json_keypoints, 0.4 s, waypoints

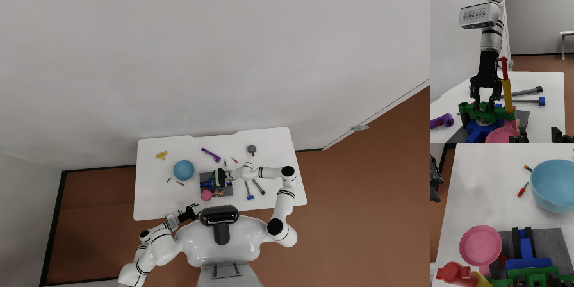R 292 -3 122, 0 50 -87, 100 -2 -1, 35. L 134 120 158, 40 -86 -31, -92 -39 -11, 37. Camera 74 11 1396, 36 -2 -93, -10 -100 -1
{"right": {"points": [291.2, -63.2, 226.2, 264.1, -3.0, 122.3, 318.9, -3.9, 121.9]}, "left": {"points": [86.2, 223.2, 195.3, 107.9, 108.6, 155.2, 160.4, 130.7, 161.3]}}

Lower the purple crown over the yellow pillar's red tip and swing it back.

{"right": {"points": [292.8, -85.9, 258.8, 266.5, -25.3, 155.0, 321.7, -26.9, 154.7]}, "left": {"points": [86.3, 223.2, 195.6, 107.4, 108.3, 155.4, 161.0, 130.8, 161.6]}}
